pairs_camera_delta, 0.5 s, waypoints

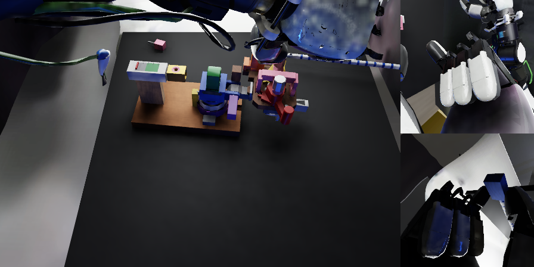R 366 -116 575, -44 43 79, -22 80 -56, 21, tips 40 94 67, 43 48 72, 23 74 4, 38 72 -10, 49 71 -26. L 125 -104 427, 7 51 86, 99 4 -10, 25, tips 34 -98 74, 34 -46 75, 17 -76 7, 31 -76 -4, 42 -80 -24. Camera 463, -3 -56 -83

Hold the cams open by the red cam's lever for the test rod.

R: position x=+25 y=+37 z=-56 rotation rx=+2.3 ry=-0.2 rz=-1.5 grip=-21 thumb thumb_x=+0 thumb_y=+0 thumb_z=+0 middle middle_x=+0 middle_y=+0 middle_z=+0 | L: position x=+2 y=+20 z=-1 rotation rx=+10.8 ry=+3.9 rz=+3.2 grip=+6 thumb thumb_x=+0 thumb_y=+1 thumb_z=+0 index index_x=+0 index_y=-1 index_z=+0 middle middle_x=+0 middle_y=+0 middle_z=+0
